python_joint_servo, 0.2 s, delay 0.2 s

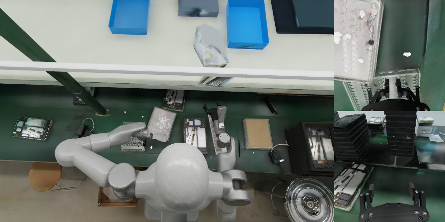R joints -22 8 2 -121 7 25 7, 459 -217 198, 95 15 -29, 16 -99 1, 71. L joints -65 61 103 -125 -9 60 -45, 239 206 65, -1 1 -100, -100 4 1, 15. Camera 61 46 1282, 30 2 -95, 4 -100 -1
right.servo_j([-0.389, 0.144, 0.043, -2.116, 0.117, 0.445, 0.129])
right.gripper.move(0.071)
left.servo_j([-1.129, 1.057, 1.796, -2.175, -0.157, 1.047, -0.792])
left.gripper.move(0.015)

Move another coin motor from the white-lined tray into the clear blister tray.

left.servo_j([-1.285, 0.946, 1.900, -2.136, -1.015, 1.190, -0.082])
left.gripper.move(0.016)
